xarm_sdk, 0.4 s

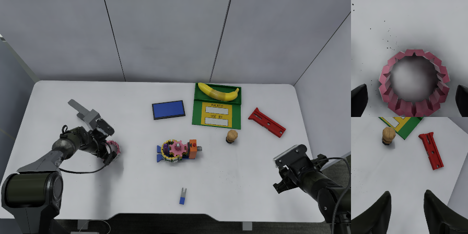R 238 -294 267, 61 4 -79, 50 -80 34, 34. L 338 284 45, 19 -17 -97, -65 -76 0, 95. Camera 17 27 952, 46 0 -89, 3 -100 2
right.set_servo_cartesian([238.0, -293.8, 266.8, 156.8, -30.2, 44.2])
right.set_gripper_position(286)
left.set_servo_cartesian([338.5, 283.6, 44.8, 179.8, -14.7, -40.7])
left.set_gripper_position(812)

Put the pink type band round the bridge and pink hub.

right.set_servo_cartesian([238.0, -293.8, 266.8, 156.7, -30.3, 44.3])
left.set_servo_cartesian([339.9, 278.1, 26.0, 180.1, -14.7, -41.2])
left.set_gripper_position(818)
